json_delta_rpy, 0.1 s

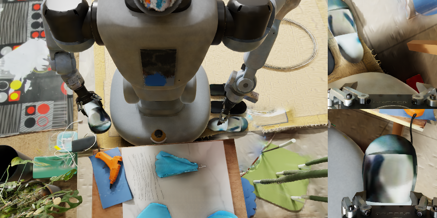R 35 -318 343, 48 26 -84, 50 -87 2, 75. L 50 300 307, 23 -13 -97, 90 -34 26, 103. Camera 369 5 1441, -31 1 -95, 1 100 1

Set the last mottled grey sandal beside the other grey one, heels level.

{"right": {"position": {"x": 16.8, "y": 14.6, "z": 18.5}, "rotation": {"roll": -0.8, "pitch": -1.2, "yaw": 2.5}, "grip": 0.33}, "left": {"position": {"x": 12.3, "y": -11.1, "z": 17.3}, "rotation": {"roll": 0.1, "pitch": -1.6, "yaw": -0.7}, "grip": 1.00}}
